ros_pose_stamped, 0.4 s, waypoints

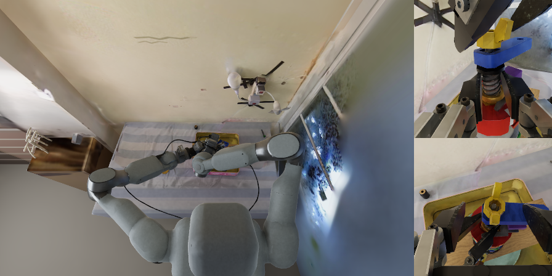R 516 -17 261, 66 -25 -71, -35 -94 0, 63. L 520 -15 213, 42 -89 -17, -90 -43 0, 20. Camera 36 25 1293, 43 1 -90, 0 -100 -1
right_pose: {position: {x: 0.5165, y: -0.0170, z: 0.2609}, orientation: {x: 0.909, y: -0.164, z: 0.377, w: 0.071}}
right_gripper: {position: 0.0633}
left_pose: {position: {x: 0.5198, y: -0.0153, z: 0.2130}, orientation: {x: 0.647, y: -0.410, z: 0.543, w: 0.344}}
left_gripper: {position: 0.0196}

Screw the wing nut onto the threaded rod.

right_pose: {position: {x: 0.5193, y: -0.0191, z: 0.2659}, orientation: {x: 0.922, y: 0.043, z: 0.384, w: -0.015}}
right_gripper: {position: 0.0642}
left_pose: {position: {x: 0.5198, y: -0.0153, z: 0.2130}, orientation: {x: 0.647, y: -0.410, z: 0.543, w: 0.343}}
left_gripper: {position: 0.0044}
